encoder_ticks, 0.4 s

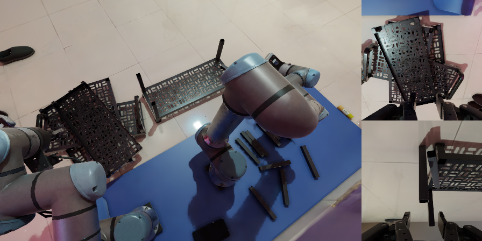R joints 2 -83 123 -127 -31 -90, 378 -663 213, 86 5 -50, -3 100 4, 48. L joints 71 -126 112 -102 -80 -15, 377 290 421, 45 2 -89, 1 100 3, 36. Camera -2 24 1003, 34 -20 -92, -51 -86 0
2066,1105,3449,598,1700,1028,48,2857,620,3327,888,1133,1880,36

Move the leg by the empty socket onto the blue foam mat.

2067,1152,3472,536,1699,1004,49,2857,620,3327,888,1133,1880,36
